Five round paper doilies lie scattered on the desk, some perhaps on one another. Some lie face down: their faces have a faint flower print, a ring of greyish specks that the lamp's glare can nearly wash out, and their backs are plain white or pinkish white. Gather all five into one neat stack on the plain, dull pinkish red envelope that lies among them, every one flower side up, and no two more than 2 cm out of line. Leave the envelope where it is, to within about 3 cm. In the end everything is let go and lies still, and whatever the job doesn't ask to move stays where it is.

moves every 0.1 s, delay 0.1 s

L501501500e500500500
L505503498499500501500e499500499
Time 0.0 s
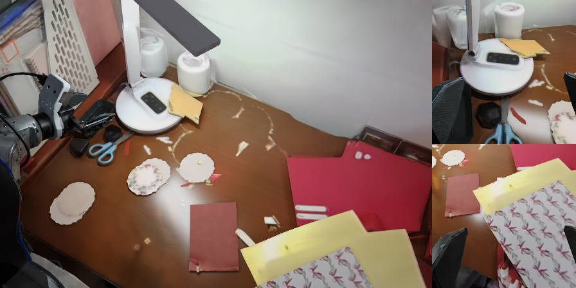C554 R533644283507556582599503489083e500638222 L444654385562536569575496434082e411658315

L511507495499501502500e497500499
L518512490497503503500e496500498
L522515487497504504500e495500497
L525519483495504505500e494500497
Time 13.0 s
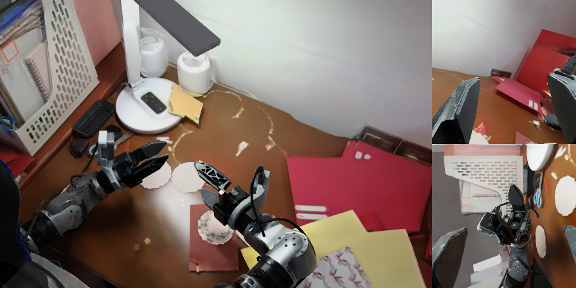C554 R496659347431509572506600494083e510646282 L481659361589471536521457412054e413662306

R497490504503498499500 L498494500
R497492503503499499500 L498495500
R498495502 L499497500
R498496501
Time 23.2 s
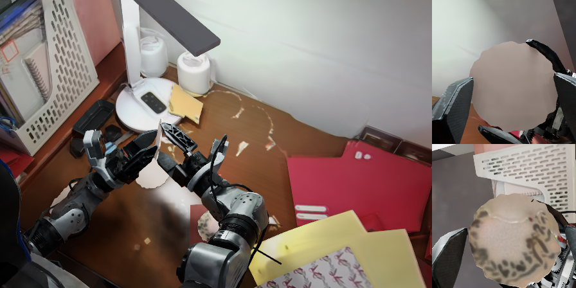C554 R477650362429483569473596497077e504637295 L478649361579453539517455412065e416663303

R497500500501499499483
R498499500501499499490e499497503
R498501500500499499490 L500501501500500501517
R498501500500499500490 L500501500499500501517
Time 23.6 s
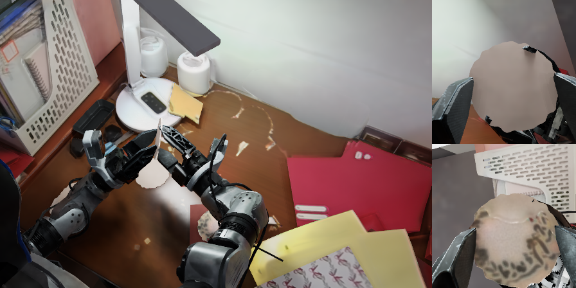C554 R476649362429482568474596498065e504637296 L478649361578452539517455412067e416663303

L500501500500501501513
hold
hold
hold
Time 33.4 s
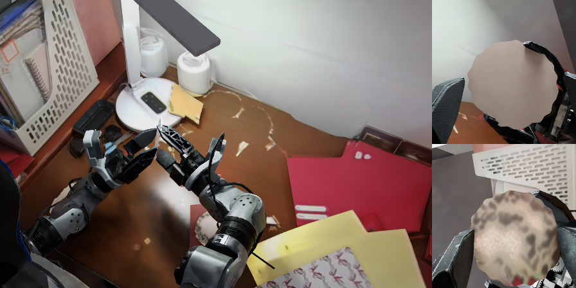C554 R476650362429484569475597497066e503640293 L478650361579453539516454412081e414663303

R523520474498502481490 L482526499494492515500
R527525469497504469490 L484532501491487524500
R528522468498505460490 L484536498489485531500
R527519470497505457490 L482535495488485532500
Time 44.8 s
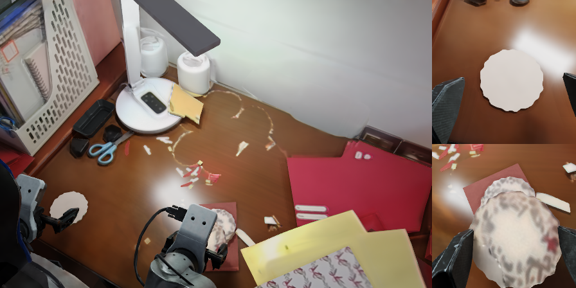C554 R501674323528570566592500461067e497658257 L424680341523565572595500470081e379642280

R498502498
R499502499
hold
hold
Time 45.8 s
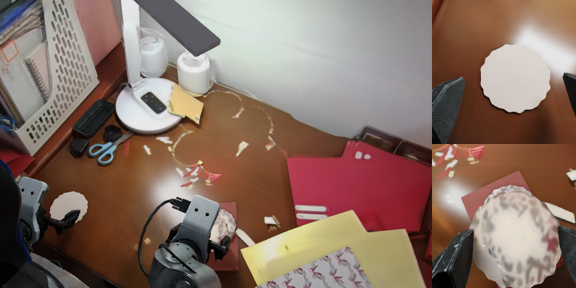C554 R503676329529570565591500459067e498658261 L424685342522566572596500471081e380643280

R512526520499505500490 L503522503e505508504
R507520512500503499490 L502516502
R505513508500502499490 L503511501
R502505504 L501508499
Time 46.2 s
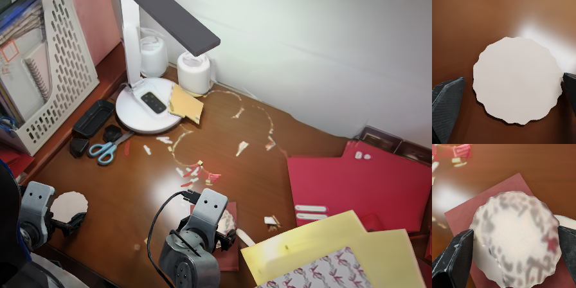C554 R506685335532571562589499455067e498658264 L425690344522565573596500471081e381646281

R501502503 L501507496
R500498503501500500516 L501507495497501501472
R501498502501500500516 L501507495497501501472
R501493503501500500512 L501507494497501501483
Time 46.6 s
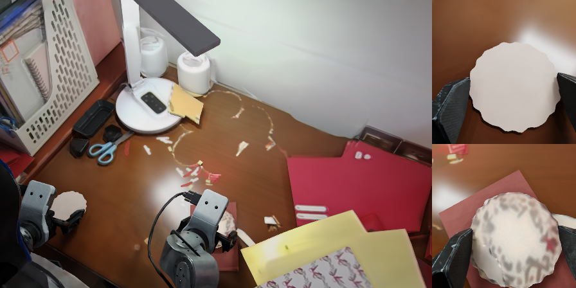C554 R506686335533572562589499454075e498658264 L425690345522563574596500471068e382646281

R500490503 L501507494497502501489
R500482507502499504500 L506497496497502500489
R498477511503498508500 L512486499498502499489
R497477517505496520500 L533473503503507489490
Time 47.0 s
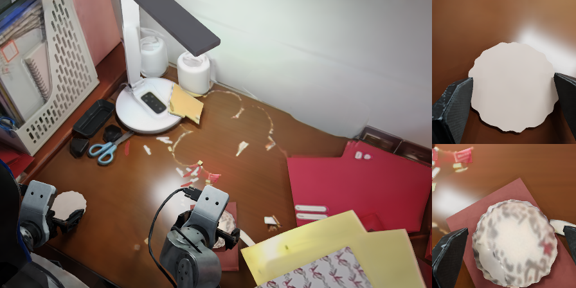C554 R506683336530571563589502455082e499657266 L426690344523564573595500470065e382647282

R495482520507494531500 L550462510509511478490
R493484521508492539500 L561456517515514469490
R491484520509492541500 L563456517516516466490
R486479519510492542500 L557458518517516465490
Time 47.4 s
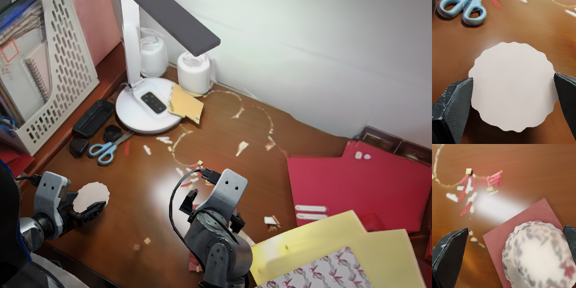C554 R504677343501572569586535462082e503654271 L443681347547551572588480456065e385650285

R484475518510492542500 L553458518517516465490
R481470515510491543500 L545458518517516465490
R479467513510491542500 L538458518517516466490
R477464509510492543500 L531458517517516466490
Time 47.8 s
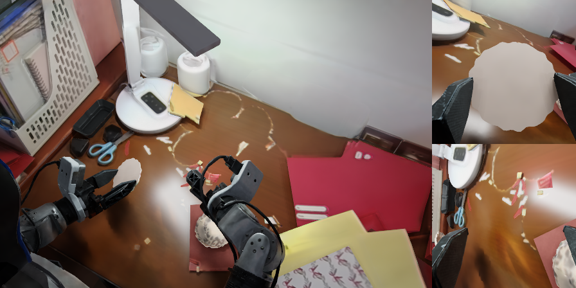C554 R498670349462555574561575475082e507651276 L462669353575512565564458435065e393657290

R476461507510492542500 L527458517516516465490
R476461506511492543500 L524461515514514466490
R477461506512491543500 L521463515514513469490
R482469506511492540500 L515472512510508478490
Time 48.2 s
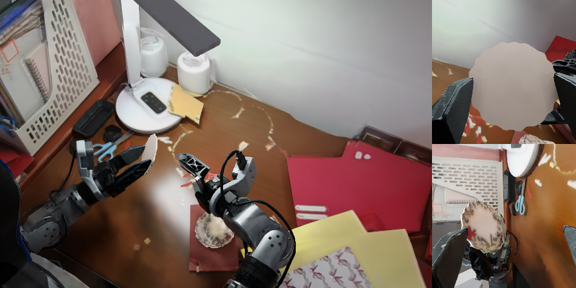C554 R489660352435522573518598487082e508648280 L474656358583471547530452418065e405662299

R485477505509493536500 L510480509507505485490
R489486504506494526500 L505486504504502492490
R493491503504496518500 L502488503504500495490
R498495502502498509500 L500489502503499497490
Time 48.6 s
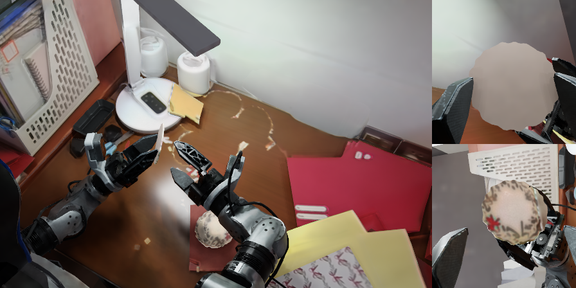C554 R484653354428488569480598497082e508644286 L478652360581456540517453414065e413663304

R501497501501500504500 L500488502503499497490
R502495501 L500488502503499497490
R502493502 L500488502503499497490
R502493502 L500490502503499497490
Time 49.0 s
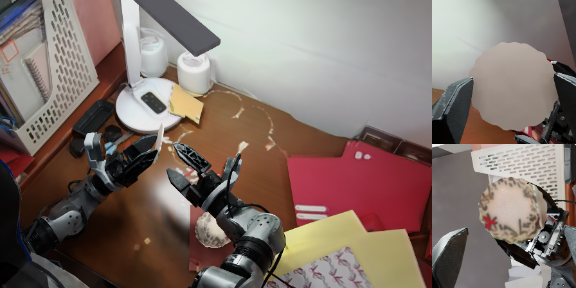C554 R483653354428484568475597496082e508642288 L478651361580455539517453413065e413663304

R502493502 L500493501
R502493502 L500496501
R501494501
R501496501
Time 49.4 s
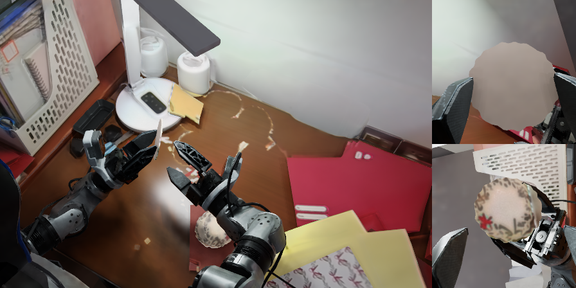C554 R483652354429483568475597497082e508642288 L478649361579453539517455412065e414663305

hold
hold
hold
R494500506
R489498512
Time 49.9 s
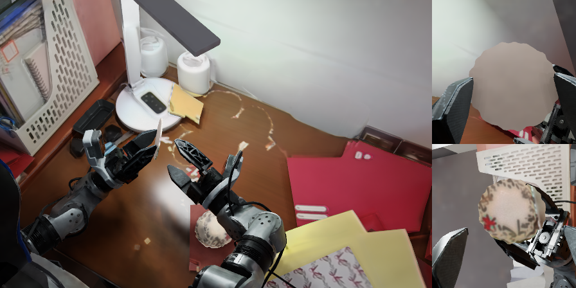C554 R483651355429482568474597498082e508642289 L478649361579453539516455412065e414663305

R483497518
R481497521
R484500517
R490502511
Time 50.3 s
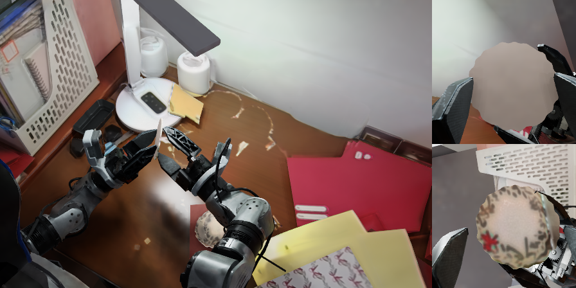C554 R478649360428482567474596498082e505639293 L478649361579453539516455412065e414663305

R495503505
R497502502
R498501501499499499473
R498500500500499499473
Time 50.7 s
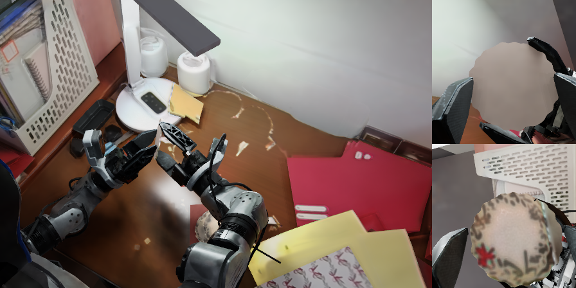C554 R476649362429483568474597498076e504637295 L478649361579453539516455412065e414663305

R499501500499500499484
R499500500500500500489
R499500500500500500489 L500501500499500501517
R499501500500500500489 L500501500499500501517
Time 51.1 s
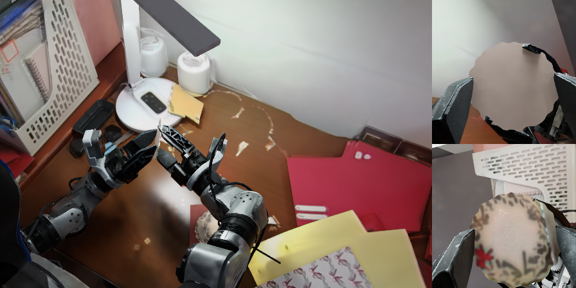C554 R476649362429483568475597497066e504638295 L478649361579452539516455412067e414663305

L500501499500500500512
hold
hold
hold
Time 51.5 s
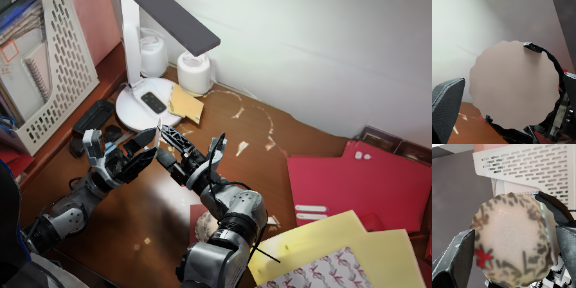C554 R476649362429483568474597497066e504637295 L478649361579453539516455412080e414663305

hold
R509507494499500497490
R518512488499501494490
R529521481496503481490 L501501496500499506500
R533526478494505469490 L502503491501498512500
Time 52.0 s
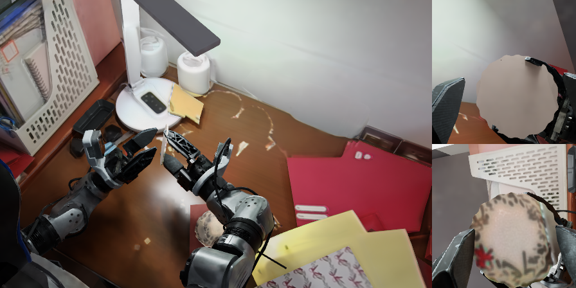C554 R480654360429490569481598495066e506639292 L477649361579453540517454413080e413662305

R533520478495506462490 L510502489503496526500
R532516480496506460490 L517501492505494535500
R528515478496506459490 L512501502506492542500
R525516476495506459490 L503503512505491544500
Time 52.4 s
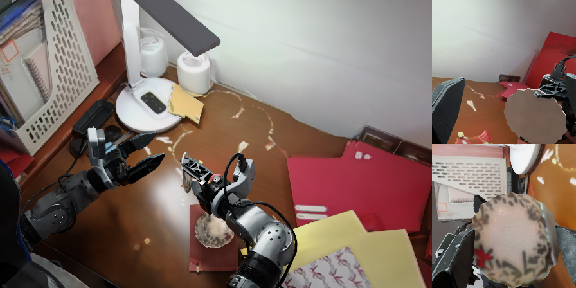C554 R491664351437527572525596485066e509647280 L479651359587479544535465413080e405660306

R518512474495506459490 L493503519505491542500
R515511473495507458490 L488504521504491538500
R509508471495507458490 L489503516502493527500
R504506471494507458490 L492502511501495519500
